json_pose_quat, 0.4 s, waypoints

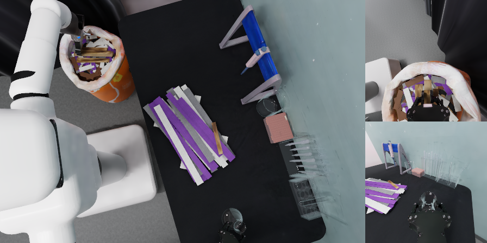R 488 -333 139, 78 57 -26, 59 -81 0, 39. L -30 630 -142, -29 -5 -95, 25 96 -13, 19. Camera 347 -67 1154, 4 16 -99, 97 -24 0
{"right": {"position": [0.488, -0.333, 0.139], "rotation": [0.189, -0.755, -0.244, -0.579], "gripper": 0.039}, "left": {"position": [-0.030, 0.630, -0.142], "rotation": [0.144, -0.137, -0.979, 0.047], "gripper": 0.019}}

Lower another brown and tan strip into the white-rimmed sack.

{"right": {"gripper": 0.000}, "left": {"position": [-0.030, 0.630, -0.156], "rotation": [0.142, -0.137, -0.979, 0.048], "gripper": 0.017}}
